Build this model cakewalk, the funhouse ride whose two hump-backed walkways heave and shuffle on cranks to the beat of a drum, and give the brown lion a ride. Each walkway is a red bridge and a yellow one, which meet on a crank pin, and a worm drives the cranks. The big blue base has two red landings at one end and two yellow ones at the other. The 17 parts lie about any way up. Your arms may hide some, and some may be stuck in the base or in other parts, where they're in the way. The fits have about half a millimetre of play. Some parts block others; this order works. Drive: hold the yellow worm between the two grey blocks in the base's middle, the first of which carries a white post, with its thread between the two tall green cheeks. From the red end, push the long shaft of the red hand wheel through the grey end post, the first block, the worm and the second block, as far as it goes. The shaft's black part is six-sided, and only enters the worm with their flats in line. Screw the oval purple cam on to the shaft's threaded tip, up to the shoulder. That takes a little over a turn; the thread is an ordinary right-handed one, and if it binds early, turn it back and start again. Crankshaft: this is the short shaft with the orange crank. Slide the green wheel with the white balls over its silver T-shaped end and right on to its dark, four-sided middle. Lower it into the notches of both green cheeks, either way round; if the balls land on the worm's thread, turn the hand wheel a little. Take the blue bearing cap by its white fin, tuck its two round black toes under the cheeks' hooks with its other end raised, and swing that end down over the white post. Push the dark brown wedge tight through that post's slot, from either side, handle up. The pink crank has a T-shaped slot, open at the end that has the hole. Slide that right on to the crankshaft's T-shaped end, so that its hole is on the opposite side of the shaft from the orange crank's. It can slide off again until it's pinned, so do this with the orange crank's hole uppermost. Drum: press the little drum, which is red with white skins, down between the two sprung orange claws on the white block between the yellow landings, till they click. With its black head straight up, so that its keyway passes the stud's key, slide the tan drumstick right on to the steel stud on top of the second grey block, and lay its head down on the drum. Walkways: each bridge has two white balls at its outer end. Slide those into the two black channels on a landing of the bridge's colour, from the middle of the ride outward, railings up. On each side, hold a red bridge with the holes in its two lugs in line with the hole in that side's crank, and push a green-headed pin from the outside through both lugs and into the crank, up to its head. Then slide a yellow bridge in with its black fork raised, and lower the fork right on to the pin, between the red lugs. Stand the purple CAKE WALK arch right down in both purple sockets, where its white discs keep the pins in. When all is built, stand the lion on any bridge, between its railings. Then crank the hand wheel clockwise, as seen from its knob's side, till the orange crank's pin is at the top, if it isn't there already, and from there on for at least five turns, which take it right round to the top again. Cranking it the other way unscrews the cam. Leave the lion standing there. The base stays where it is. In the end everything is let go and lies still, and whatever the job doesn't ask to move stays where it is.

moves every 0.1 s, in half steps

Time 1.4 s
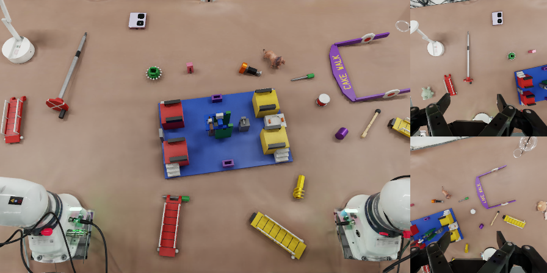C569 R636629405495600497599504484085e637591293 L382632408497600496599503490085e374592296

L524514487500498500494
L546530475500498500494
L569542465502496500494
L558534465
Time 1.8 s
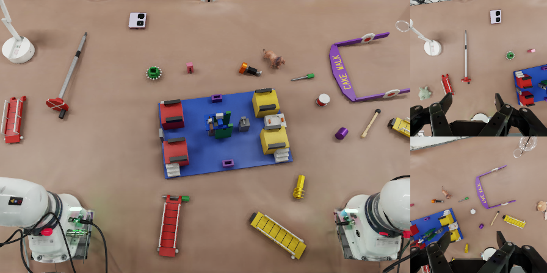C569 R636629405495600497599504484085e637591293 L387636407496600495599503490079e375592295

L563534456502494500495
L562534450504494499495
L571538446504494497495
L555530455504494497500
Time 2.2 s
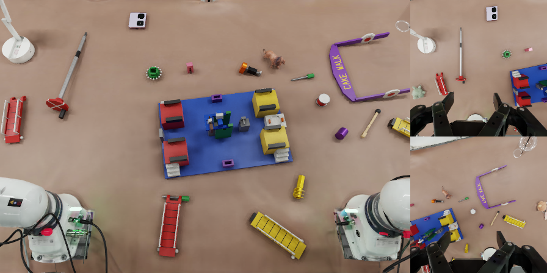C569 R636629405495600497599504484085e637591293 L396641402496600496600504491074e376591290

L558532452504494497495
L562534452504494497495
L574540447503492495495
L559530456501494496500
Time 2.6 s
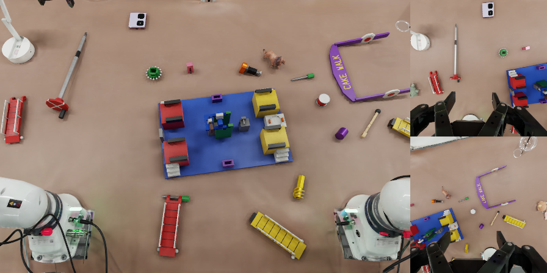C569 R636629405495600497599504484085e637591293 L405647398496600496600504493069e376590285

L561532454501494496494
L564534453503494495494
L574540449503492495494
L559530456503494495500
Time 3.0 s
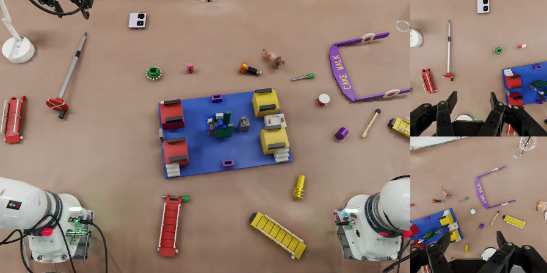C569 R636629405495600497599504484085e637591293 L414653393496600496600504494063e377590282

L559530454504494497495
L563532454503492495495
L572538450503492495495
L557528457503494495500
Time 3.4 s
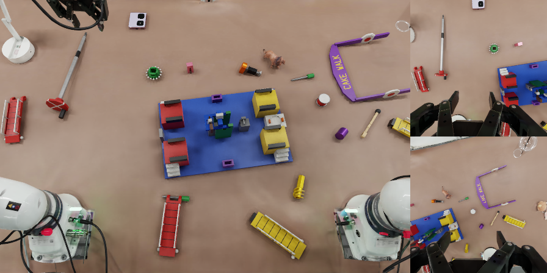C569 R636629405495600497599504484085e637591293 L423658388496600497600504496058e377589280

L557530455502494498494
L561530454503492495494
L572536450503492495494
L555526457503494495500
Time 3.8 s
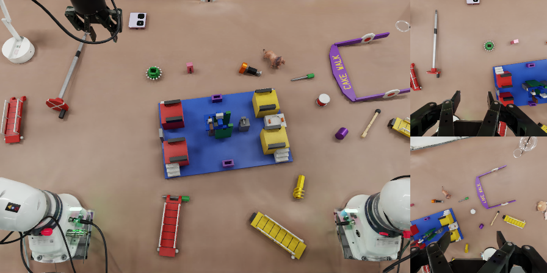C569 R636629405495600497599504484085e637591293 L432664384496600497600503498052e378589279

L557528455501494496495
L559530454501492496495
L570536452503492495495
L555526459503494495500
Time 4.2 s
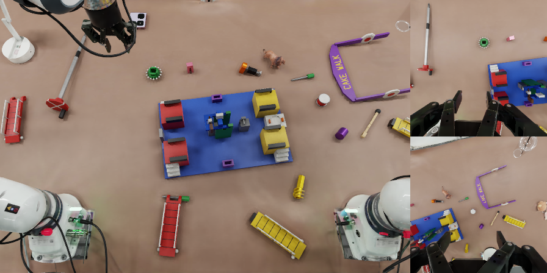C569 R636629405495600497599504484085e637591293 L440669379497600497600503500047e379589278

L559530458501494496495
L561532458501492496495
L571538454501492496495
L556530463502494498500
